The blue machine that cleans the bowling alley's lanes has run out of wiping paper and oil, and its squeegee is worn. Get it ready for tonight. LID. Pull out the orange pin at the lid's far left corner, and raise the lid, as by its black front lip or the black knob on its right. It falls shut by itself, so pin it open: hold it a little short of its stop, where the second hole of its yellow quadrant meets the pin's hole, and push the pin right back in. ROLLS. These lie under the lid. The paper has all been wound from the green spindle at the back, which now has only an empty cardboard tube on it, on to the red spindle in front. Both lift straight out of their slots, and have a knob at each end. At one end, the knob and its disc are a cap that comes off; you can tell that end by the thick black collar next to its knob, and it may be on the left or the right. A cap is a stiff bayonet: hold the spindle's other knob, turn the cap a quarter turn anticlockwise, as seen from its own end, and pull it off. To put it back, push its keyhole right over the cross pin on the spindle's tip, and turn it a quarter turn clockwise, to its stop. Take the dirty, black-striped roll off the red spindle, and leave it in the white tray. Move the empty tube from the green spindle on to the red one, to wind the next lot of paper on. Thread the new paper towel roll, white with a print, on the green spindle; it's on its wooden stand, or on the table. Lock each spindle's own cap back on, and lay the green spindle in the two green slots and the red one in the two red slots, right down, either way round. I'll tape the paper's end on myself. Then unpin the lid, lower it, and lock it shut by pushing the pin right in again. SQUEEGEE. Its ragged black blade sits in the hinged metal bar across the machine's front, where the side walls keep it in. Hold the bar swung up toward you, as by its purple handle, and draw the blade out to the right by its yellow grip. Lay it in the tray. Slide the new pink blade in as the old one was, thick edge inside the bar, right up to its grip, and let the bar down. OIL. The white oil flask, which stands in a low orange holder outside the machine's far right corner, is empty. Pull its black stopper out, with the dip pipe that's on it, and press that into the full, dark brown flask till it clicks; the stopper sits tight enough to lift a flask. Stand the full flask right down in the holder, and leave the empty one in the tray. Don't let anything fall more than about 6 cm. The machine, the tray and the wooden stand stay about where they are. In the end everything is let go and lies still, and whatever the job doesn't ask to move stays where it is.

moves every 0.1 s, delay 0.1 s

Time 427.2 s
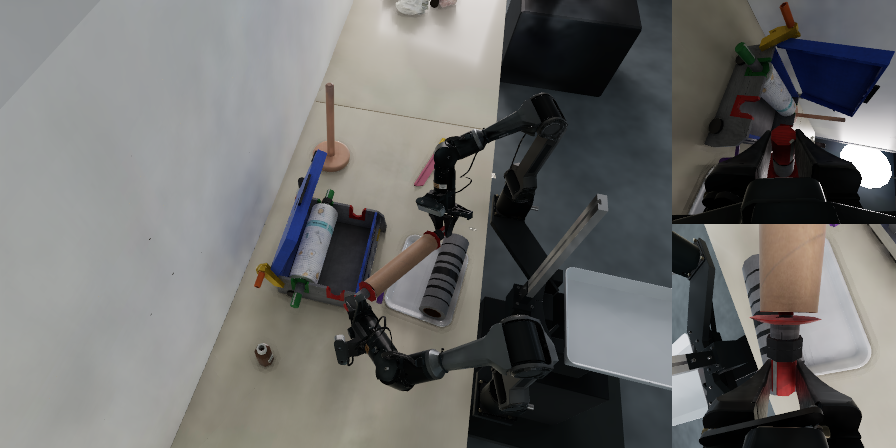C558 R575781420510586449432543560023 L508762361462541583486409539023

R510500493497499493490 L502499500501503501490
R511500494497500493490 L502499501501503502490
R512500494498500493490 L503498502500503502490
R512501495498500493490 L502498503500503502490
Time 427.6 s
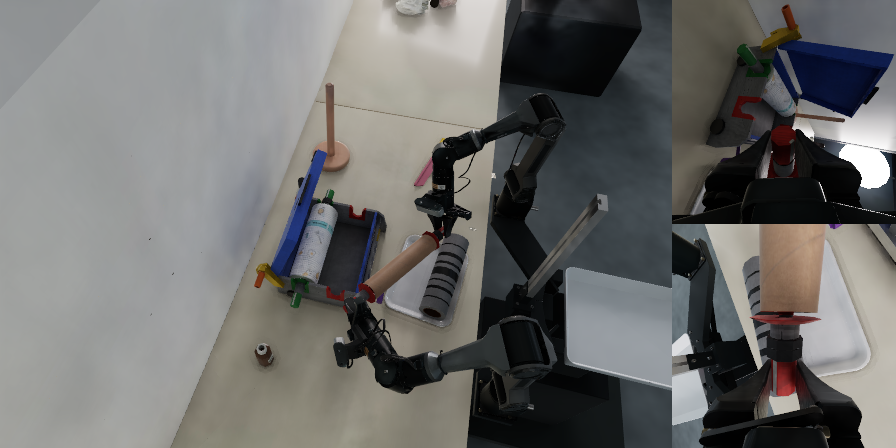C558 R575781419510586449432543559023 L508762360462541583485409538023

R512501495498500493490 L502498502
R512501496497500493490 L502499502
R512501496497500493490 L502499502
R512501496498500493490 L502499502
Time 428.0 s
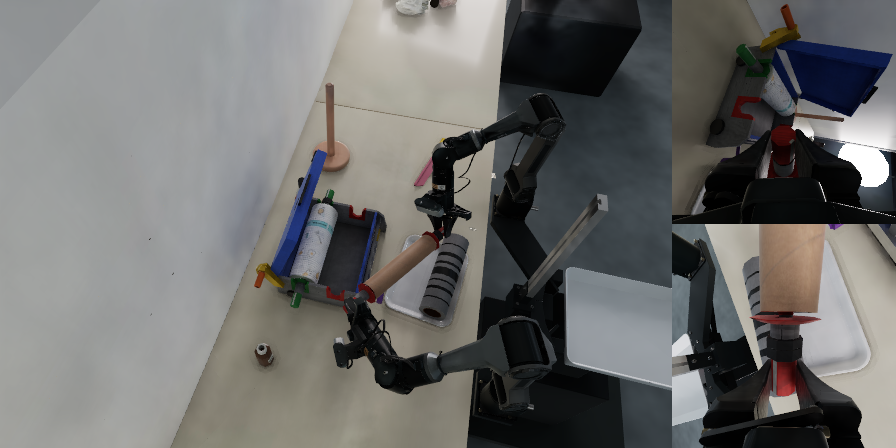C558 R575781419511586449432544560023 L508762360463540584486408538023

R511501496498500494490 L501499502
R510501497498499495490
R507501498499499496490
R505500499
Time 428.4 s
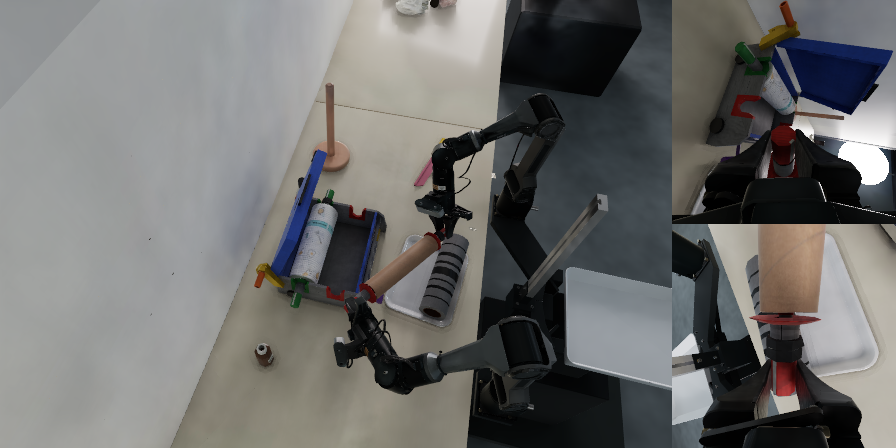C558 R576781418513585448434546559023 L509762360464540584487408538023

R504500499
R503500500
hold
hold
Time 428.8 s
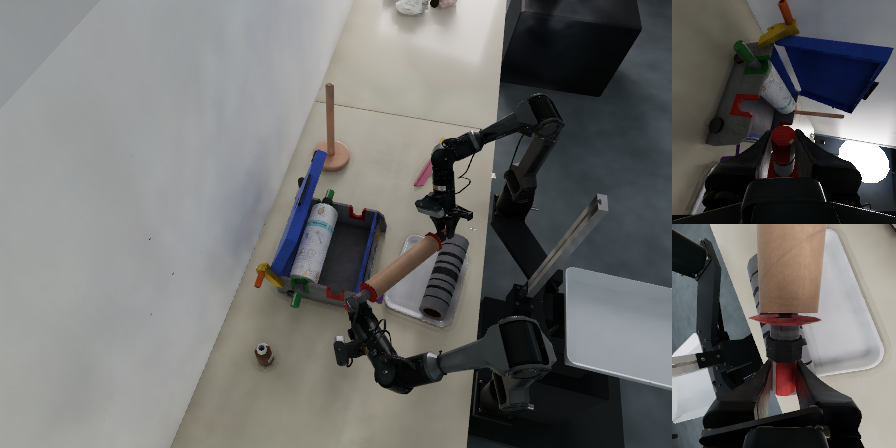C558 R577781418515584448435548559023 L509762360464540584488408538023

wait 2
L499500498
R500500500500500500532
R500500500500500500532
R499500500500500501525 L499501498
R495502503501501503505 L498502497501496495490
R494503503502501503500 L498502497501496495490
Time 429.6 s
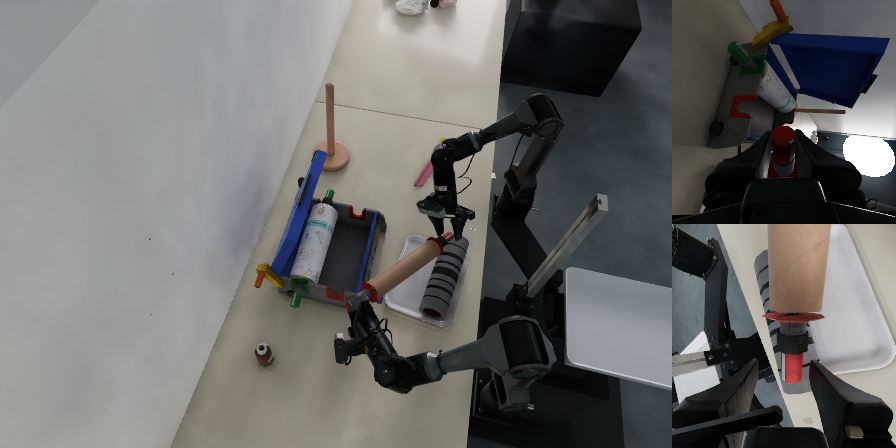C558 R579780417518582446437552558053 L509761361465539585493408539023

R494502503502501503500 L498502498501497496490
R495502502501500503500 L498502498500497497490
R495501502500503508500 L498502498498497497490
R495500501500505513500 L498502499496497496490
